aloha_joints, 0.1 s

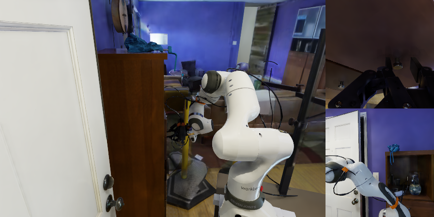R joints -73 51 12 -100 102 135 -23, 564 457 -589, 11 90 -42, 64 26 72, 33. Camera -618 113 102, 88 29 -37, 31 -95 0
[-1.281, 0.898, 0.215, -1.742, 1.778, 2.350, -0.410, 0.38]

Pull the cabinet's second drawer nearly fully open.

[-1.266, 0.931, 0.213, -1.699, 1.778, 2.382, -0.384, 0.00]
